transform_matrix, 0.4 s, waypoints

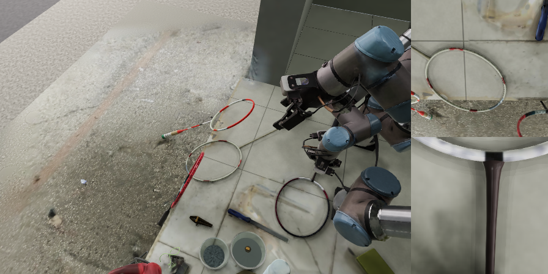R 148 37 20, -8 -35 -93, 99 -15 -3, 27. L 367 254 442, 48 -2 -88, 1 100 -2, 88. Camera 357 816 1007, 24 -57 -79, -92 -39 0
right matrix: 0.131 0.988 -0.083 0.148 0.924 -0.152 -0.350 0.037 -0.359 -0.031 -0.933 0.020; gripper: 0.027
left matrix: -0.876 0.007 0.483 0.367 -0.005 1.000 -0.024 0.254 -0.483 -0.023 -0.875 0.442; gripper: 0.088

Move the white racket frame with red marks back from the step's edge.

right matrix: 0.200 0.977 -0.079 0.178 0.934 -0.214 -0.287 0.035 -0.297 -0.016 -0.955 0.061; gripper: 0.044
